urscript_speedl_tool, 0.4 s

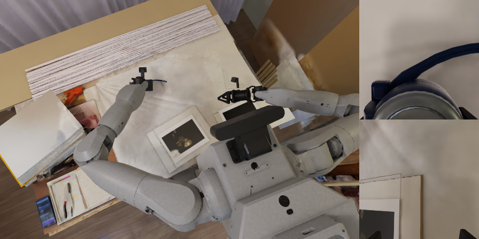R 250 1094 426, -78 61 13, 61 70 38, 53. L -200 1175 533, 0 93 37, 100 -1 2, 55. Camera 1228, 1 97 26, 100 -1 0

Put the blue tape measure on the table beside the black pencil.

speedl(in_tool([0.000, 0.000, 0.000, 0.00, 0.00, 0.00]), a=5) # right
rq_move(102) # right
speedl(in_tool([-0.004, -0.004, 0.031, 0.01, 0.00, 0.00]), a=5) # left
rq_move(213) # left
